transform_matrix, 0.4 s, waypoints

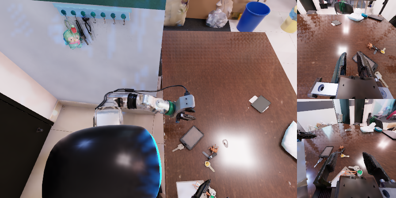R 309 -109 111, 79 59 -14, 58 -80 -15, 71. L 324 181 107, 88 -26 -39, -28 -96 1, 26. Camera 84 -14 711, 9 46 -89, 98 -19 0
right matrix: 0.206 0.576 0.791 0.309 -0.037 -0.803 0.595 -0.109 0.978 -0.152 -0.144 0.111; gripper: 0.071
left matrix: 0.380 -0.276 0.883 0.324 -0.098 -0.961 -0.259 0.181 0.920 0.012 -0.392 0.107; gripper: 0.026

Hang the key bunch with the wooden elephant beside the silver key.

right matrix: 0.206 0.576 0.791 0.309 -0.038 -0.803 0.595 -0.109 0.978 -0.153 -0.144 0.111
left matrix: 0.347 -0.663 0.664 0.375 -0.319 -0.749 -0.581 0.079 0.882 -0.010 -0.472 0.065; gripper: 0.025
